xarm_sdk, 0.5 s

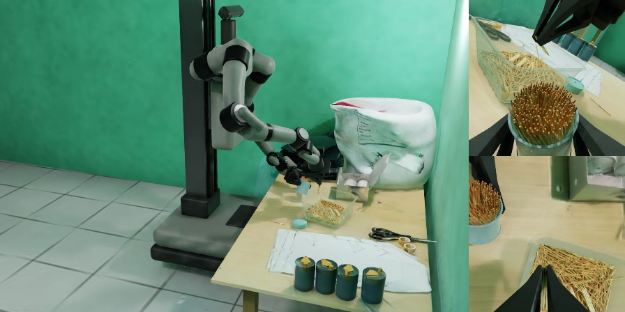R 421 -27 116, 11 47 -88, 99 4 14, 5. L 350 34 68, 56 -83 -5, -75 -53 40, 48. Base. Camera 688 -1746 848, -32 88 -34, 94 34 0
right.set_servo_cartesian([421.3, -26.6, 115.9, 170.9, -27.2, 96.3])
right.set_gripper_position(43)
left.set_servo_cartesian([349.5, 34.0, 68.3, 96.7, -66.3, 28.0])
left.set_gripper_position(453)
base.move(0.0, 0.0, 0.0)

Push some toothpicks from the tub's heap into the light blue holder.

right.set_servo_cartesian([394.1, 2.3, 144.2, 170.1, -42.6, 83.6])
right.set_gripper_position(0)
left.set_servo_cartesian([349.5, 33.9, 68.0, 96.8, -66.3, 28.0])
left.set_gripper_position(390)
